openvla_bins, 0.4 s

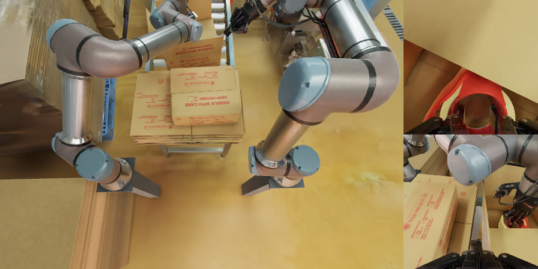R 111 -438 871, -67 36 65, -16 -93 34, 1. L -97 -485 1127, 3 35 94, 57 77 -30, 36. Camera 1822, 0 -36 -93

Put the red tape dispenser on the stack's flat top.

128 128 128 128 128 128 0 118 125 127 126 108 72 185
